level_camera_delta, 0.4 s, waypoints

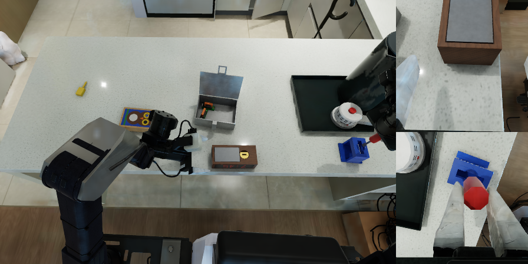R 496 549 252, 34 94 8, 23 0 -97, 19. L 20 640 229, 87 50 2, 2 1 -100, 94. Camera 691, 0 90 43, 100 0 0

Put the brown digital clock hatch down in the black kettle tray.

R501505498500500501481 L500500500500500500501
